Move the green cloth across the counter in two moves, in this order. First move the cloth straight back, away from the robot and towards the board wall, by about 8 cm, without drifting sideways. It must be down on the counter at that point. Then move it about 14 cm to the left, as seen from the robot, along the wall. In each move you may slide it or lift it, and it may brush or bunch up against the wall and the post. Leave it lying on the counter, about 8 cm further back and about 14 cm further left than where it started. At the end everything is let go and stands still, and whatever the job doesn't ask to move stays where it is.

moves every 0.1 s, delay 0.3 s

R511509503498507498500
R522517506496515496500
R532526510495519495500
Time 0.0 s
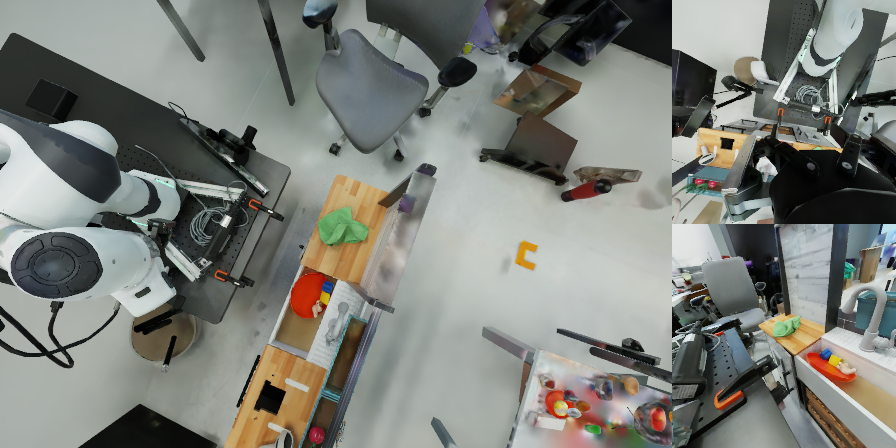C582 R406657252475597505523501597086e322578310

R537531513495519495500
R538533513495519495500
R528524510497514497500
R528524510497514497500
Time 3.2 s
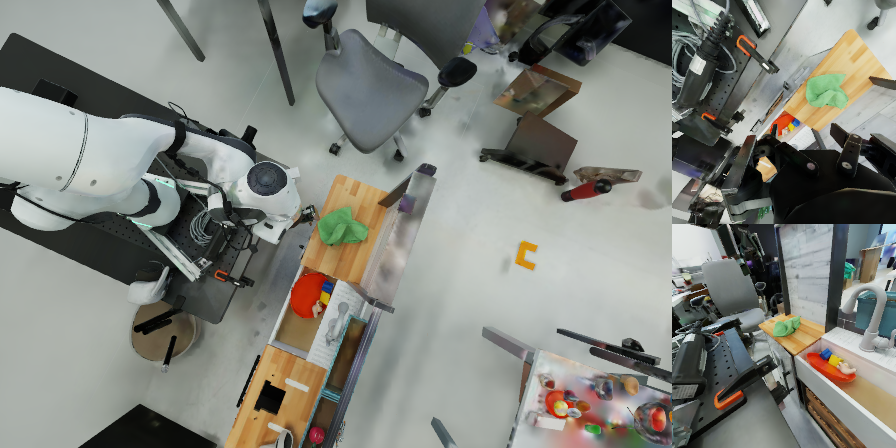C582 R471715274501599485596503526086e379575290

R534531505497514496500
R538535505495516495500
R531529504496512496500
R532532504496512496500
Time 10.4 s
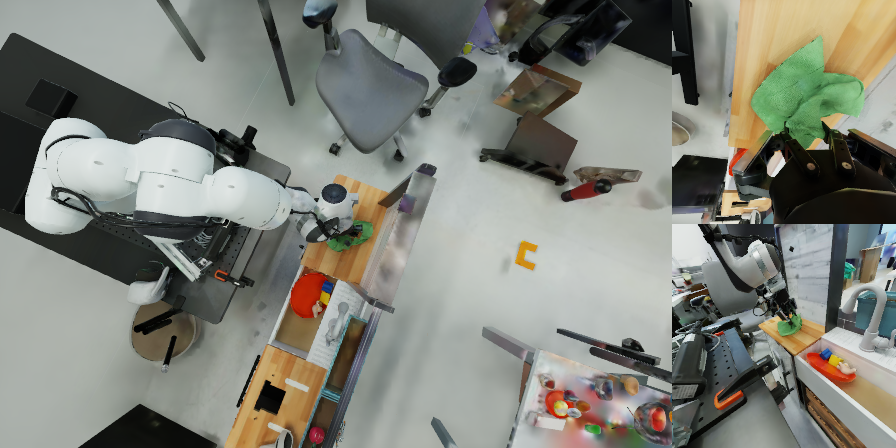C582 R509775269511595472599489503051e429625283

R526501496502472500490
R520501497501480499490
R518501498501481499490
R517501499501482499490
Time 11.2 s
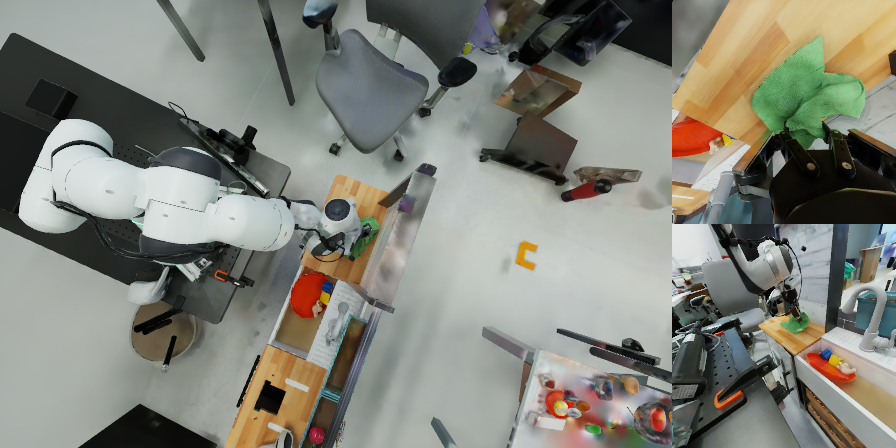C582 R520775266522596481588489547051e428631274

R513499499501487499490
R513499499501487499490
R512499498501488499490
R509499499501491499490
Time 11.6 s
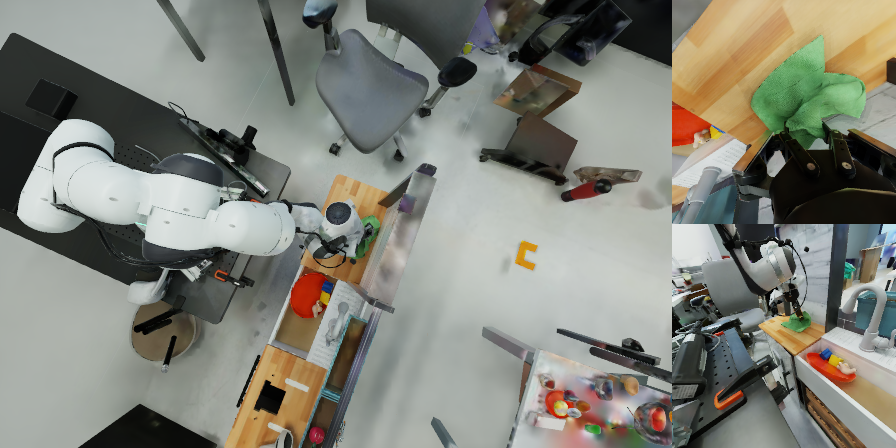C582 R523775266524595483582489555051e428633272

R506499499501494499490
R504499500501497499490
R504498501
R504498501
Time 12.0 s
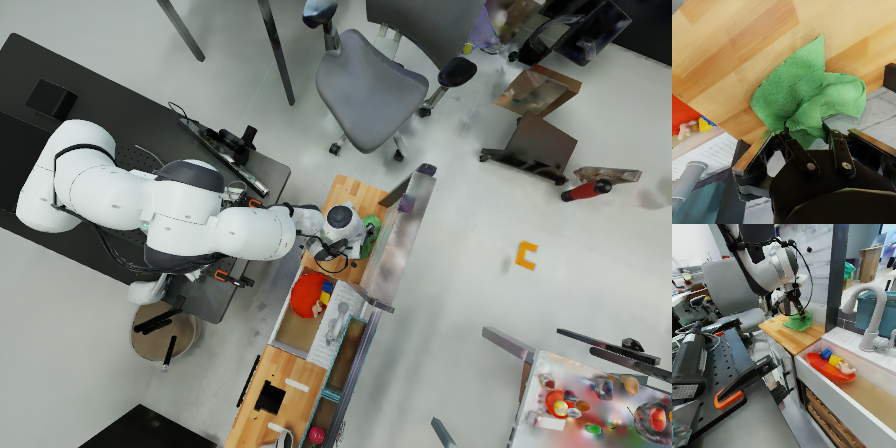C582 R526776265527595485576489564051e428635270

R504497500
R503498500
R503498500
R502499500
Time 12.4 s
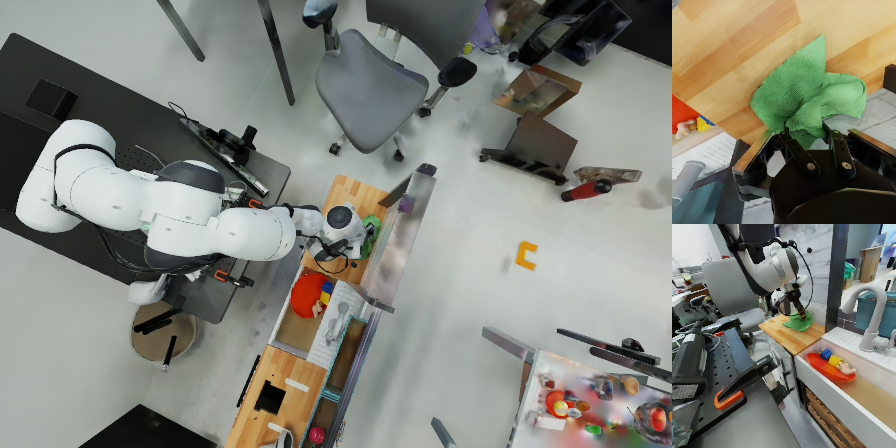C582 R526776265527595485575489565051e428635270

hold
hold
hold
hold
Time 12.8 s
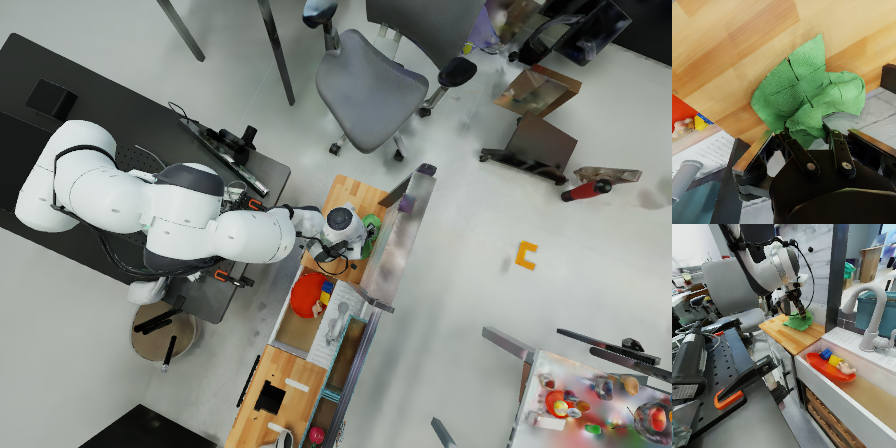C582 R526775265528595486575488565051e428635269

hold
hold
hold
hold
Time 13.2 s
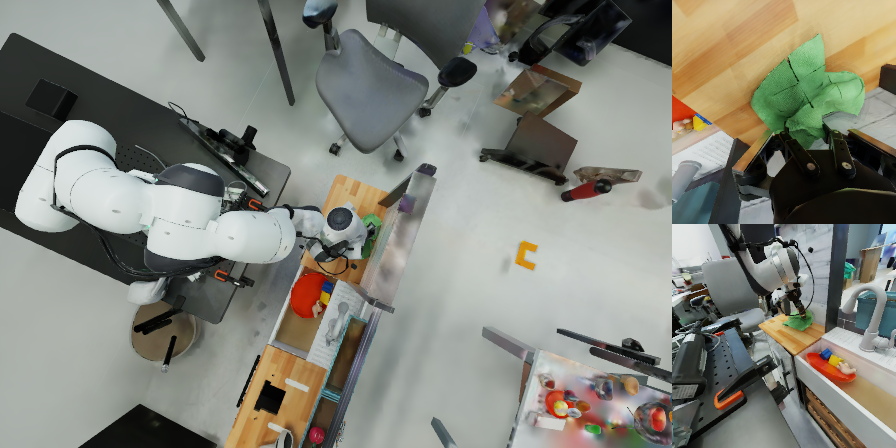C582 R527775265528595487574487566051e428636268

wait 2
R502500507499491500490
R505499514499483500490
R509499524499477500490
R511499529500474499490
R513499534499473498490
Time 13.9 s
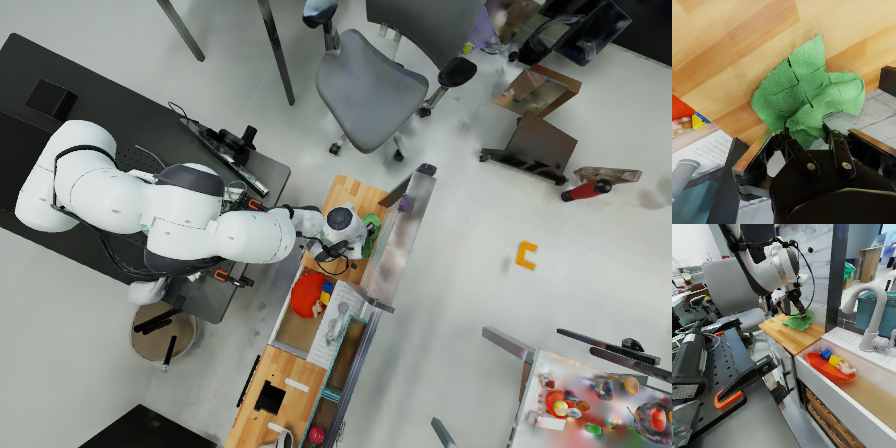C582 R527775266528595487572488569051e428636268

R514500537499473498490
R515501540499473497490
R515501540499474497490
R513501530499481497490
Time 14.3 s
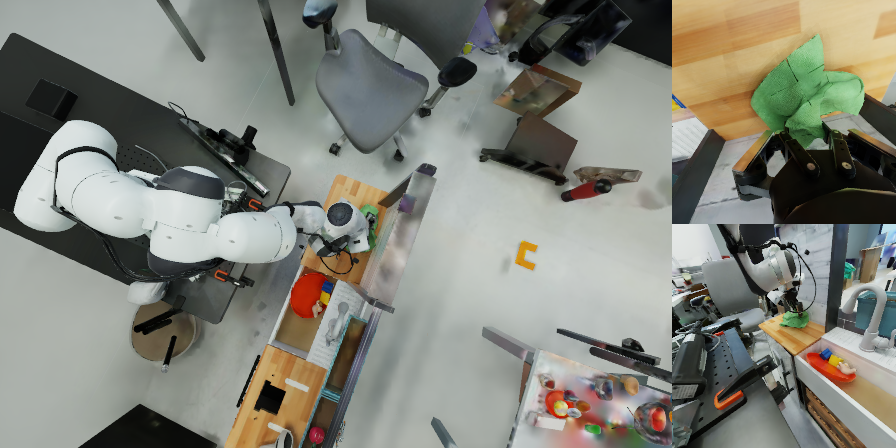C582 R530775275531595494551489585051e428637268

R511501525499484497490
R510501521499486497490
R509500520499486497490
R508500519499488498490
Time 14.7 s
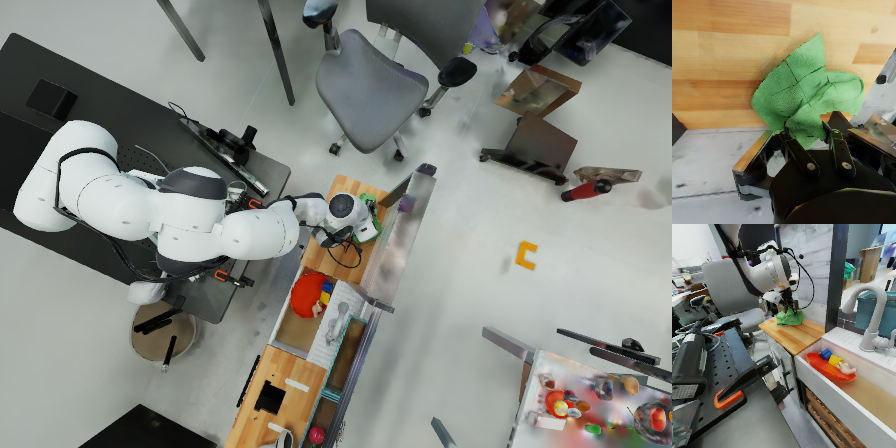C582 R533774286534594500531489594051e428640268

R508500516499490498490
R507500513499493498490
R506500511499495499490
R506500511500496499490
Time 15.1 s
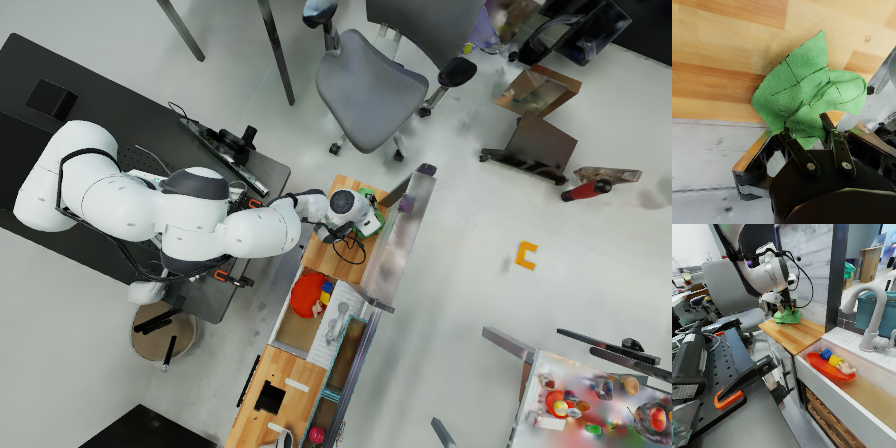C582 R535774292536593504517490598051e429643269

R506500512500497499490
R506500512499497499490
R505500509
R504500506
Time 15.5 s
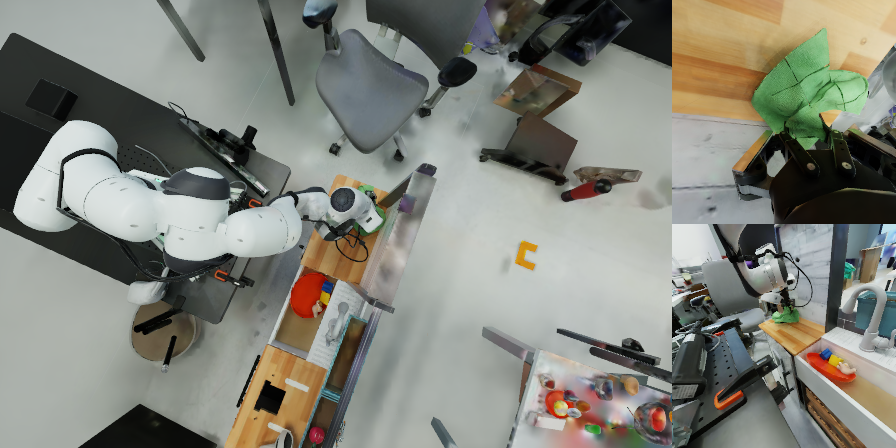C582 R536774295537593505512490599051e429644269

R504500504
R503501502
R502501501
hold
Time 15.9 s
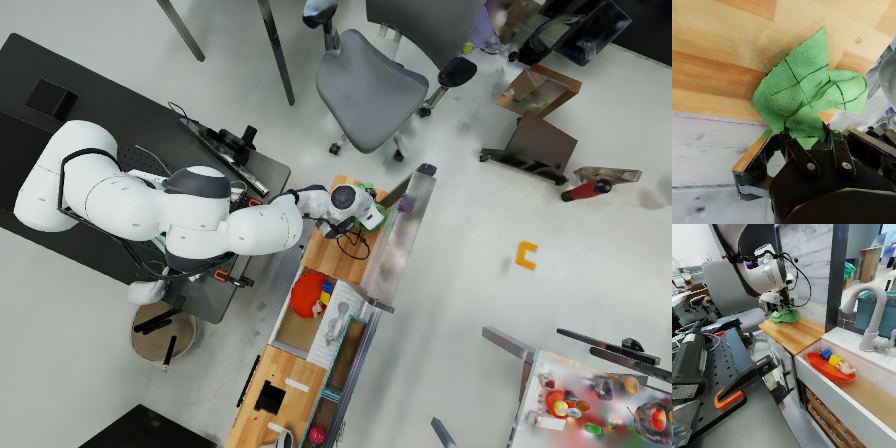C582 R537774297537593506510490599051e429644270

hold
hold
hold
hold
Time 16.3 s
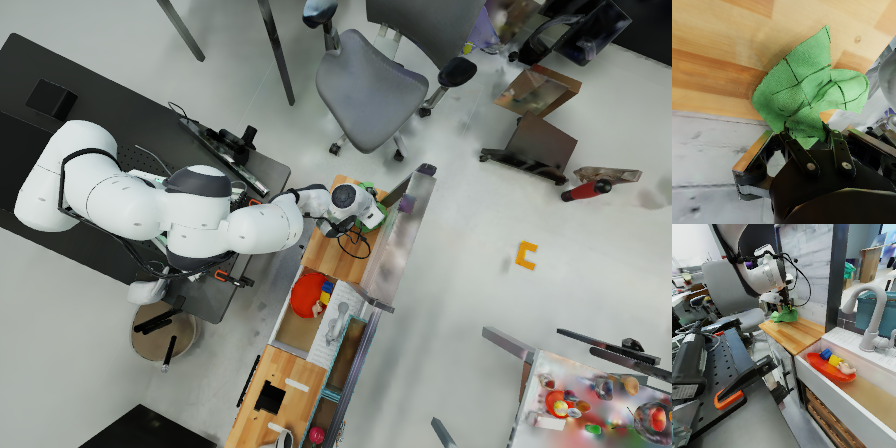C582 R538774298537593506509490599051e430644270

hold
hold
hold
hold
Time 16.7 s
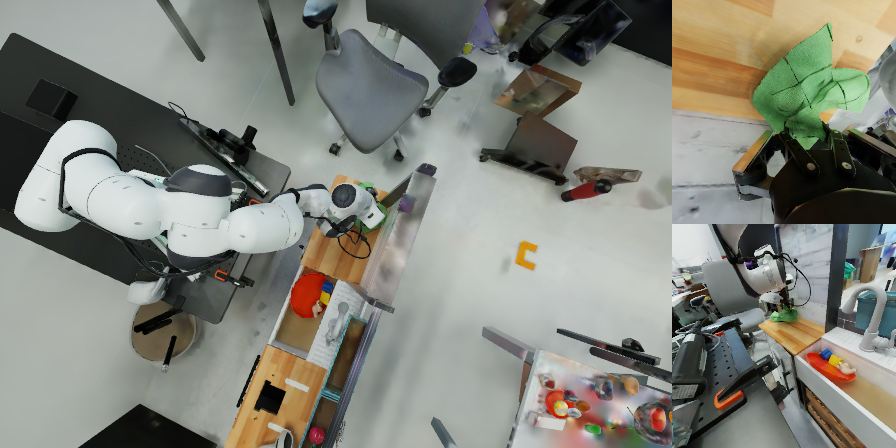C582 R538775298537593506509490599051e430645271

hold
hold
hold
hold
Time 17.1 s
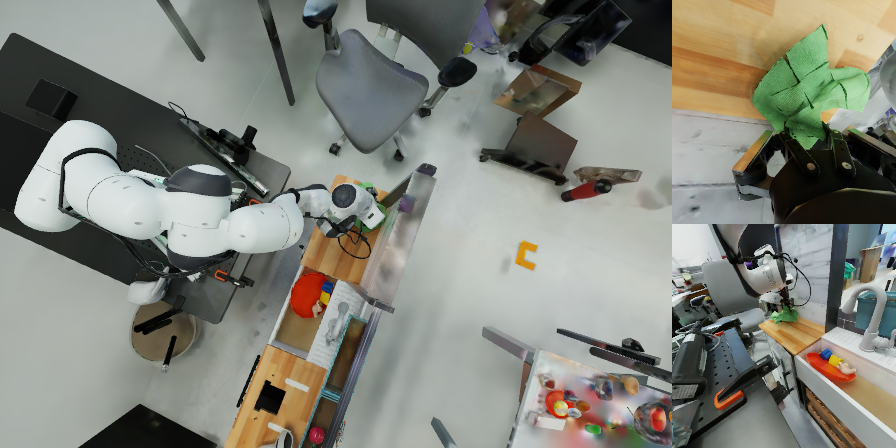C582 R538774298537593505509490599051e430645271

hold
hold
hold
hold
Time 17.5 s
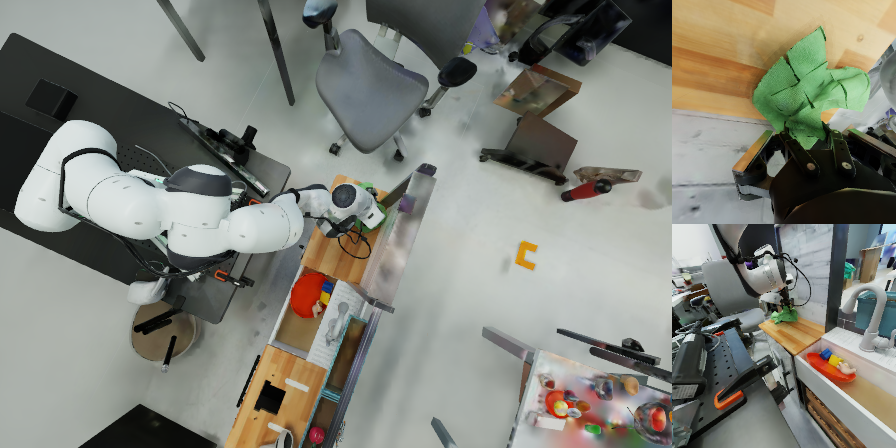C582 R538774298537593505509491599051e430645271

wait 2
R500499500501500500514
R500499500501500500514
R500499500501500500514
R500499500501500500508
hold
R498501501
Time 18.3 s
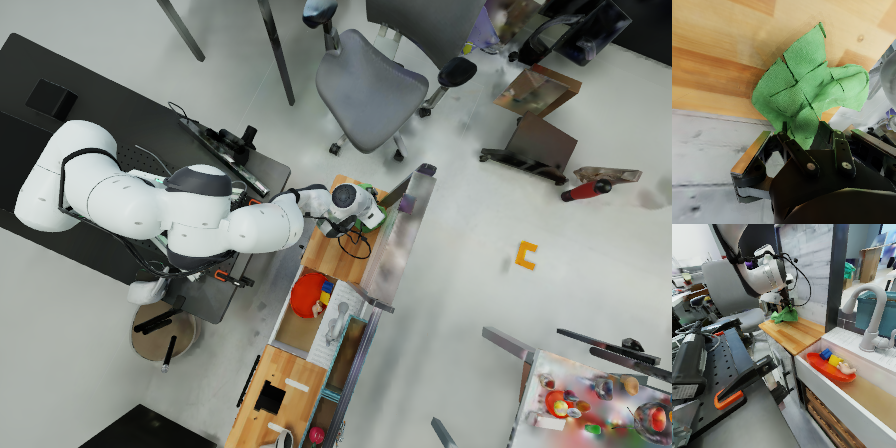C582 R538774298537593505509491599061e430645271

R498501501
R498501501
R498501502
R498501502
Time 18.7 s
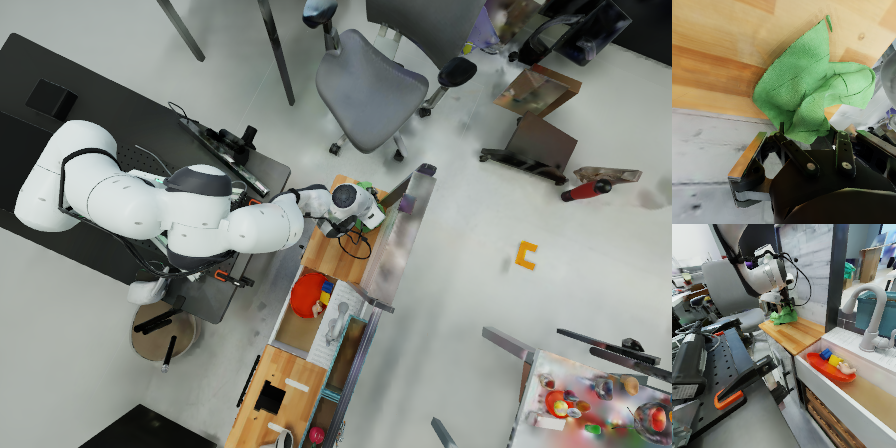C582 R538774297538593505509491599065e430645271

R498501502
R494489502
R489477501
R478456500
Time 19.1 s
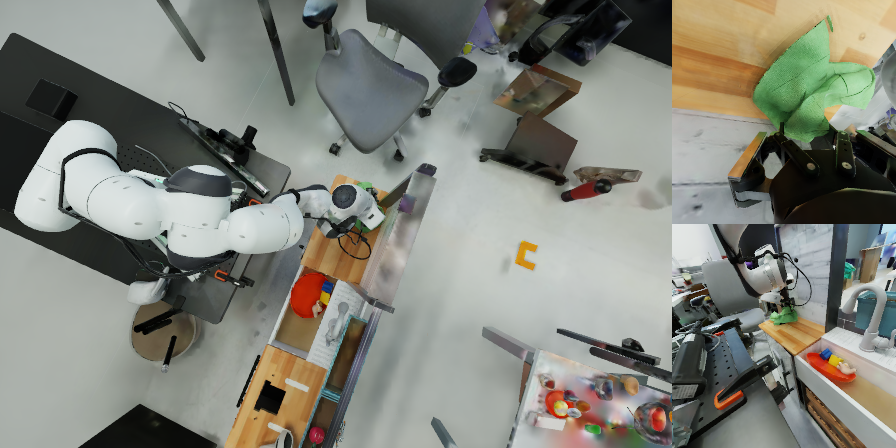C582 R538774297538593505510491599065e430644270

R469437498
R458429499499500501521
R449427499498501501521
R455446499498502502518
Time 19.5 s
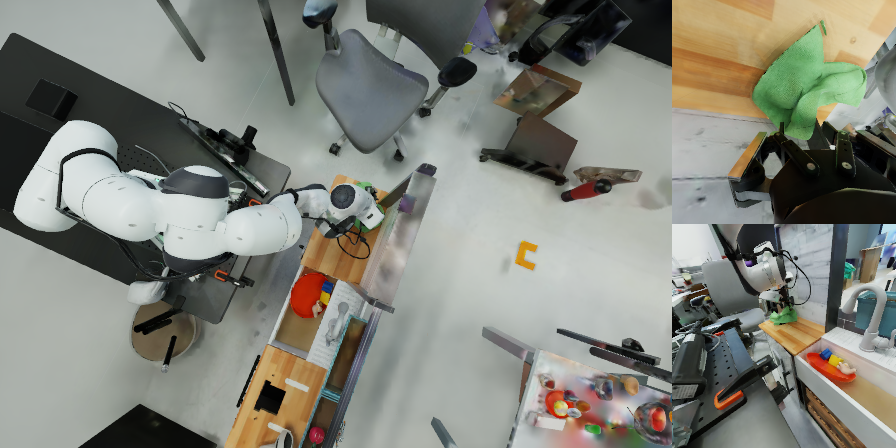C582 R537770298538592507509489599065e429640269

R464466498498502502509
R476482497
R485491496
R491495496
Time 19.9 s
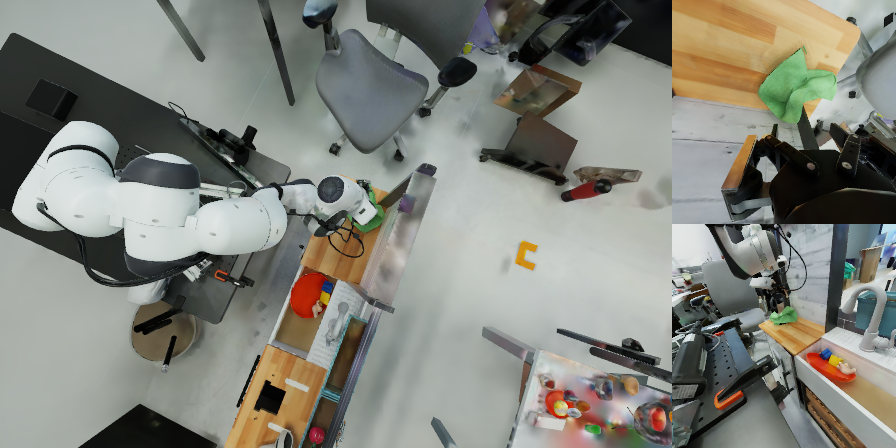C582 R529753299538592507507489599086e424623268

R494495495
R497494496
R499494497
R500495499
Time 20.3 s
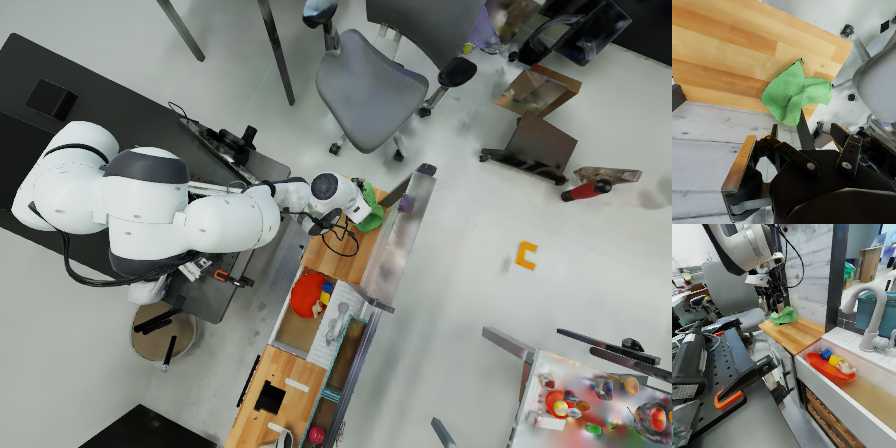C582 R524752299536593507508490599086e421618269

R501497500
hold
R501502502
R501502502
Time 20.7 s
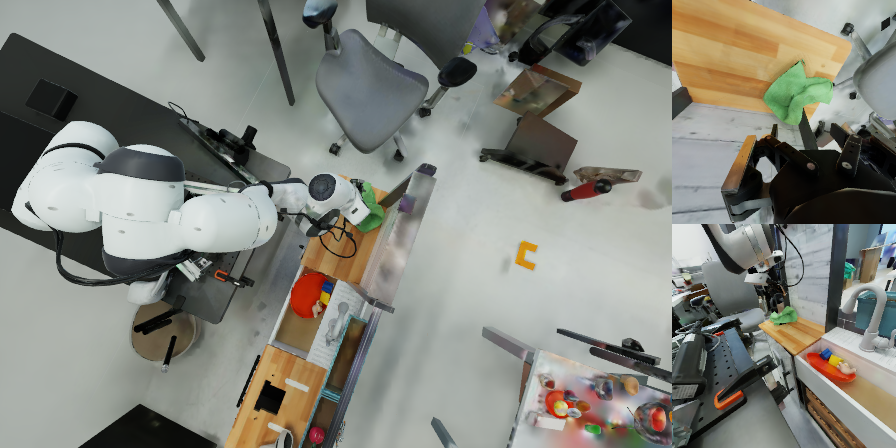C582 R523750298536593506510490599086e421616269

R502502501
R502501500
R502501500
R502501500
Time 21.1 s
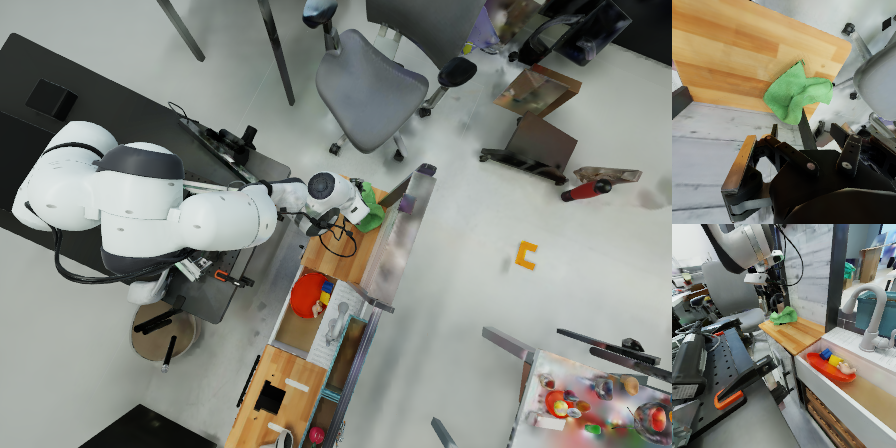C582 R523750298537593505510491599086e421616270

R502501500
R502501500
R502501500
R502501500
R502501500
R502501500
R502501500
R501501500
R501502500
R501502500
R501502501
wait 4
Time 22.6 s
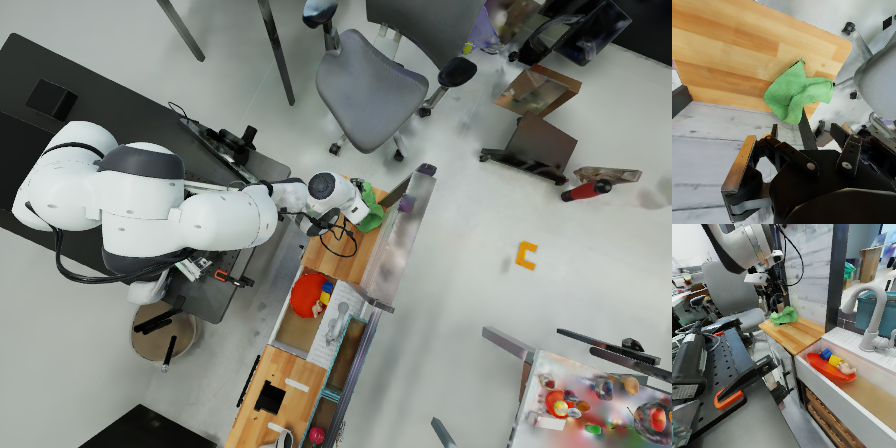C582 R524750298537593505510491599086e421616270

hold
hold
hold
hold
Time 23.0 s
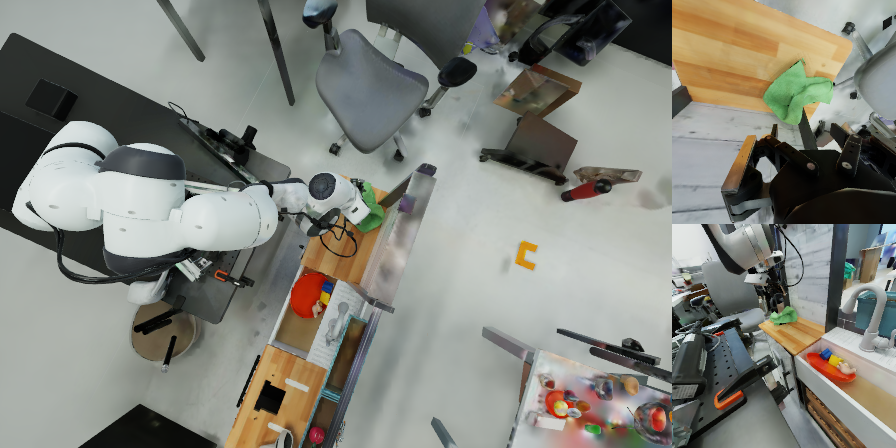C582 R524750298537593505510490599086e421616270

hold
hold
hold
hold
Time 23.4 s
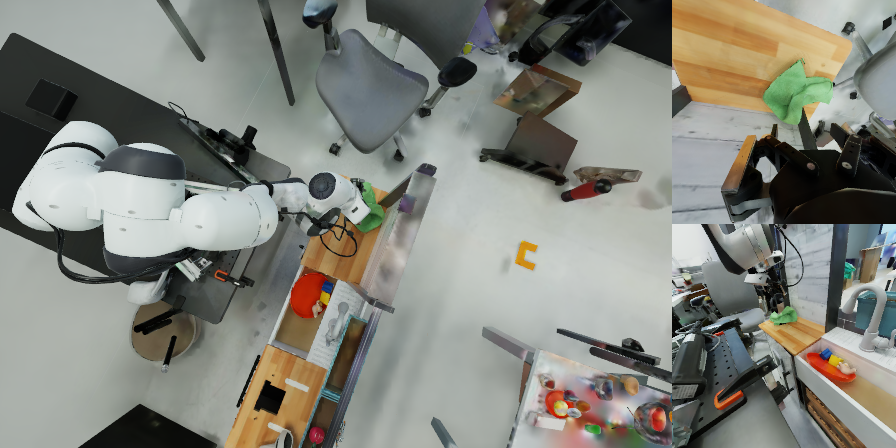C582 R524750298537593505510490599086e421616270

hold
hold
hold
hold
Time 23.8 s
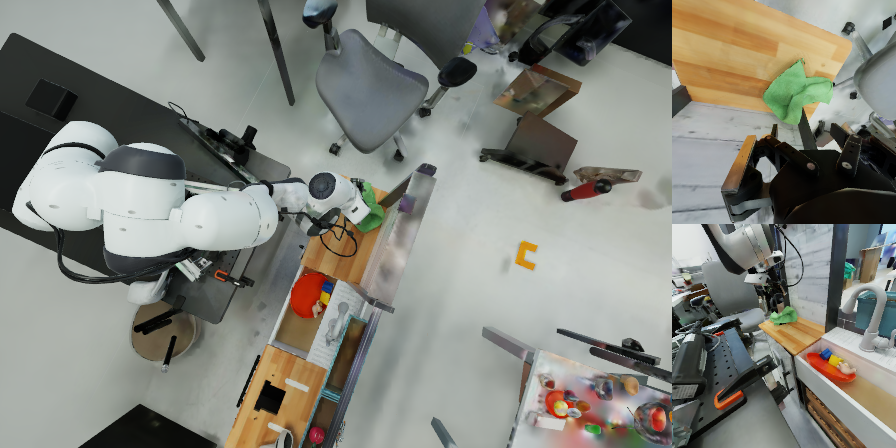C582 R524750298537593505510490599086e421616270

done
